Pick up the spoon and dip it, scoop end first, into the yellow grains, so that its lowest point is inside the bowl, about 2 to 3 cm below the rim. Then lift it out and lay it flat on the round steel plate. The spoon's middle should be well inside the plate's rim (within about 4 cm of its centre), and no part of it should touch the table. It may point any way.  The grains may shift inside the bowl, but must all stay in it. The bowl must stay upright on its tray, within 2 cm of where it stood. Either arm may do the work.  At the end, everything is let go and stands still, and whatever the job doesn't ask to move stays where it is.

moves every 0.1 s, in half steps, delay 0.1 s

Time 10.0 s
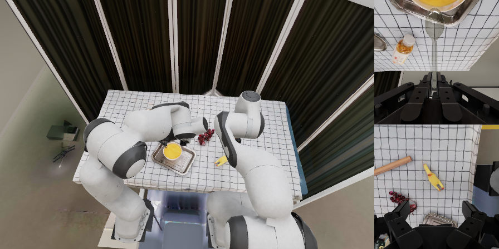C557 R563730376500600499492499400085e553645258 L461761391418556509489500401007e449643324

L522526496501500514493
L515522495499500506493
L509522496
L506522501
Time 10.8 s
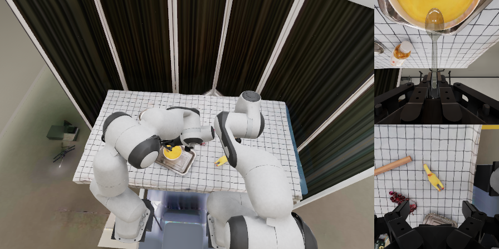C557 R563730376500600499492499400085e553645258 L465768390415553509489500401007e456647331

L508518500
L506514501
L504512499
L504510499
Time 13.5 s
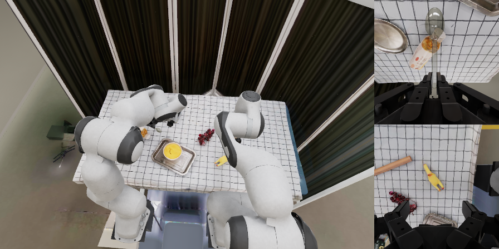C557 R563730376500600499492499400085e553645258 L440762425441580507489500401007e441642330

L485508540497500486493
L491510547496500482493
L471516567497500476493
L475512546499500484493
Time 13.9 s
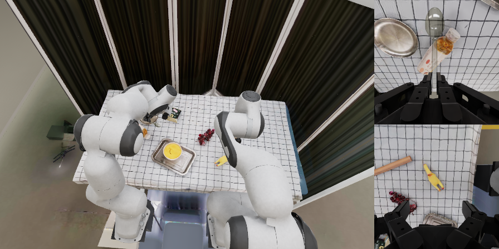C557 R563730376500600499492499400085e553645258 L435765435452587505490500401007e439645335

L489512539499502486493
L495514546496502482493
L474520566498500478493
L475516546497500486493
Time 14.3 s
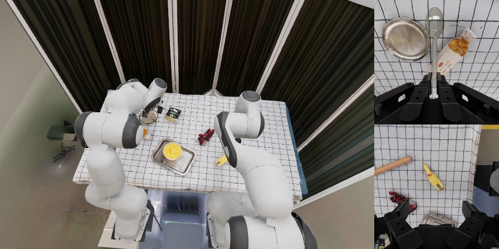C557 R563730376500600499492499400085e553645258 L430770445462593504490500401007e437648342

L493518538497502484493
L496522544498502480493
L479528557498500478493
L475540550498500478493
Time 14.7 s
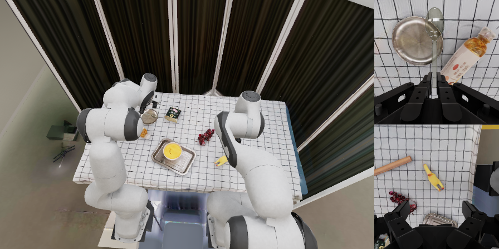C557 R563730376500600499492499400085e553645258 L427775453473596503490500401007e434653350

L495542544497502474493
L498530531498502480493
L492536522498500482493
L502538518498500480493
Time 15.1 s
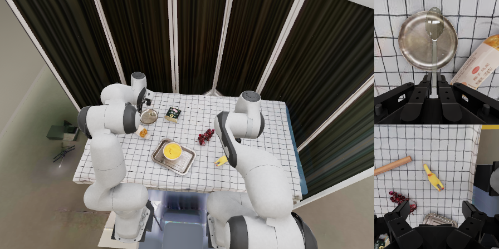C557 R563730376500600499492499400085e553645258 L425784459487599501490499401007e430659358

L501532516499502484493
L496528513500502488493
L507520507500502488493
L507526505499502486493
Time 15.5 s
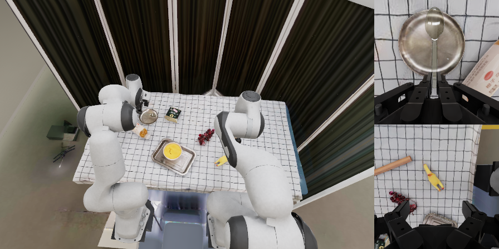C557 R563730376500600499492499400085e553645258 L425791461498600499489499401007e426664362

L497516507500500492493
L501506506
L509504504
L506510501
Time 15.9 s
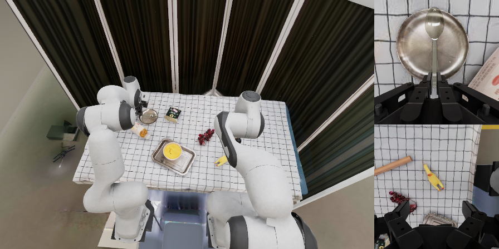C557 R563730376500600499492499400085e553645258 L424795461501600499489499401007e424666364

L501512504500502498493
L501504506
L503504505
L504508501
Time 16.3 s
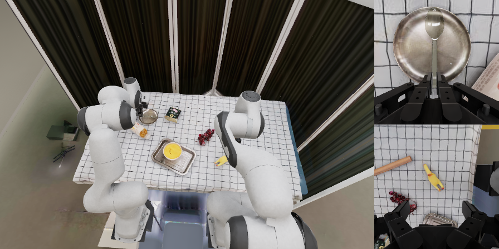C557 R563730376500600499492499400085e553645258 L424798462502600499489499401007e424668366

L504506501
L503500504
L503494504
L503494504
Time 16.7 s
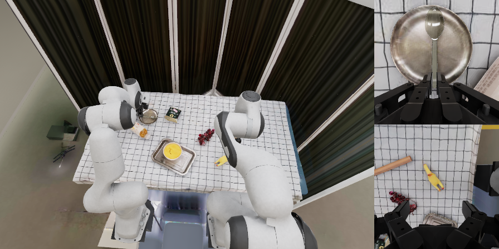C557 R563730376500600499492499400085e553645258 L424800462502600499489499401007e424668366

L503494504
L502496502
L504496501
L502496500
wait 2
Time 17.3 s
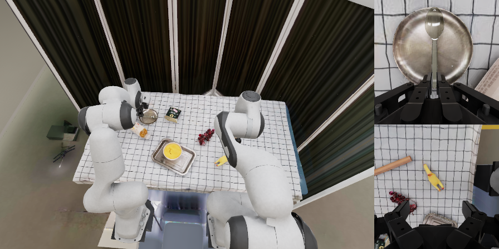C557 R563730376500600499492499400085e553645258 L424799462502600499489499401007e424668366

hold
hold
hold
L500500500500500500521
L500500500500500500521
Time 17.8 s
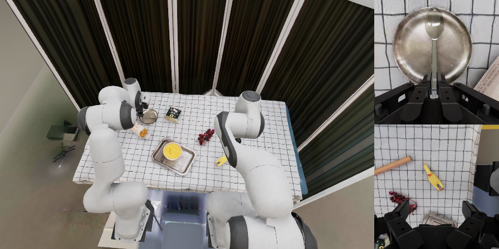C557 R563730376500600499492499400085e553645258 L424799462502600499489499401012e424668366

L500500500500500500520
L500500500500500500511
hold
hold
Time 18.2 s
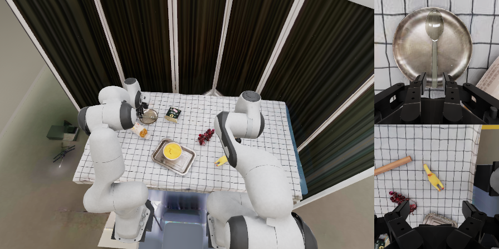C557 R563730376500600499492499400085e553645258 L424799462502600499489499401027e424667365

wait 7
L500476500
L500450500
L500418500
L502406498
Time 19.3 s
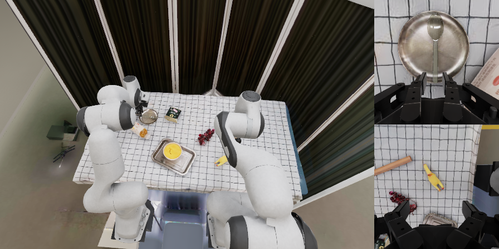C557 R563730376500600499492499400085e553645258 L424790462502600499489500401027e425664362

L502410498
L502420498
L500460498
L500492500
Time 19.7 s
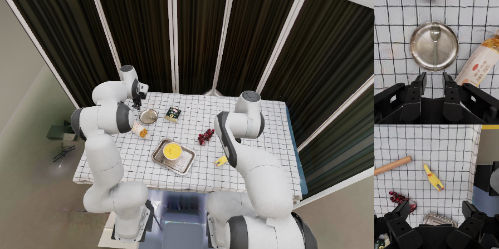C557 R563730376500600499492499400085e553645258 L424773462502600499489500401027e425657356

L500510500
L500506502
L498500502
hold
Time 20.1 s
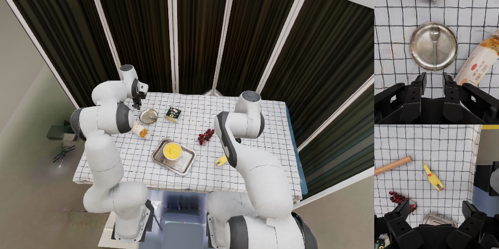C557 R563730376500600499492499400085e553645258 L424774462502600499489499401027e425657356

hold
hold
hold
hold
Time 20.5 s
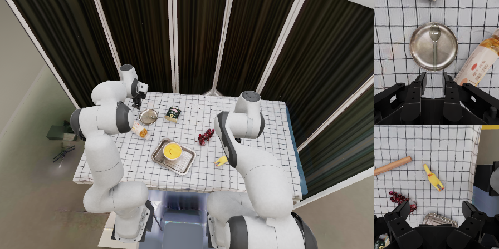C557 R563730376500600499492499400085e553645258 L424774462502600499489499401027e425657356

hold
hold
hold
hold
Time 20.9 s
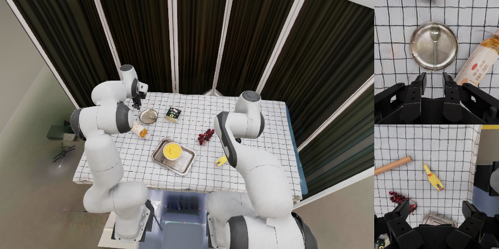C557 R563730376500600499492499400085e553645258 L424774462502600499489499401027e425657356

hold
hold
hold
hold
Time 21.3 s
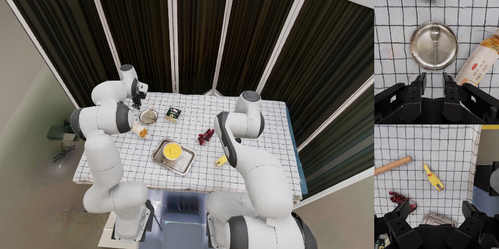C557 R563730376500600499492499400085e553645258 L424774462502600499489499401027e425657356

hold
hold
hold
hold
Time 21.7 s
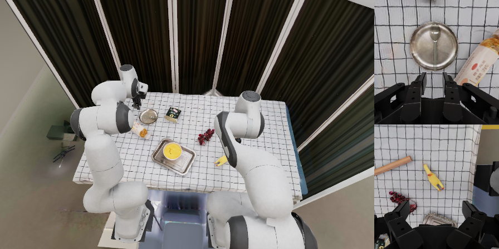C557 R563730376500600499492499400085e553645258 L424774462502600499489499401027e425657356

done
